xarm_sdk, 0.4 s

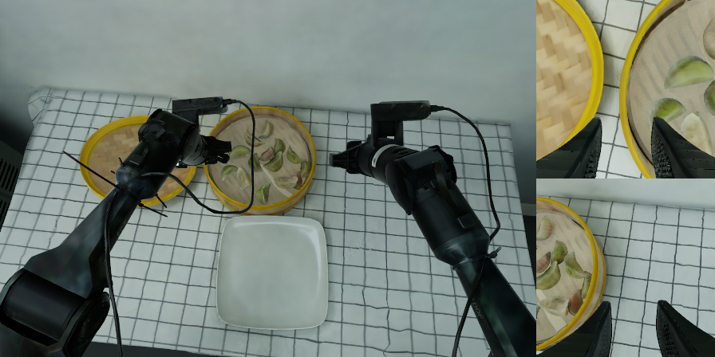R 462 -138 211, 55 11 -82, 14 -99 -5, 30. L 470 172 131, 31 5 -95, 16 -99 0, 31. Camera 169 0 773, 38 4 -93, 9 -100 -1
right.set_servo_cartesian([462.5, -138.3, 211.2, -176.8, -34.3, 6.0])
right.set_gripper_position(260)
left.set_servo_cartesian([469.9, 172.0, 131.1, -179.9, -18.4, 9.3])
left.set_gripper_position(269)

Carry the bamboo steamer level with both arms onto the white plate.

right.set_servo_cartesian([487.3, -106.0, 173.2, -178.7, -29.9, 8.0])
right.set_gripper_position(256)
left.set_servo_cartesian([469.8, 172.0, 131.0, -179.8, -18.3, 9.3])
left.set_gripper_position(257)
